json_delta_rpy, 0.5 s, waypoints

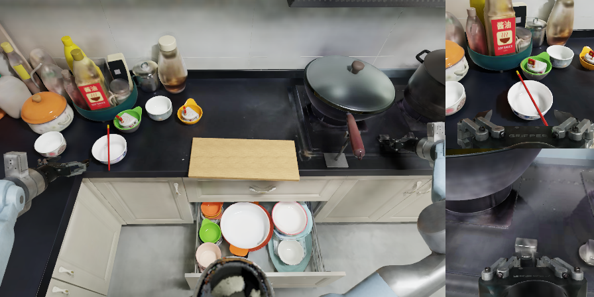R 651 -643 31, 70 10 -71, 13 -99 -1, 18. L 477 492 167, 79 -7 -61, -9 -100 0, 99. Camera 2 18 891, 58 0 -82, 0 -100 0

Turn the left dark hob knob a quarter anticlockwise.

{"right": {"position": {"x": 8.5, "y": 1.2, "z": 1.2}, "rotation": {"roll": 0.0, "pitch": -0.2, "yaw": -0.1}}, "left": {"position": {"x": 0.0, "y": -0.1, "z": -0.1}, "rotation": {"roll": 0.1, "pitch": 0.0, "yaw": 0.0}, "grip": 0.97}}
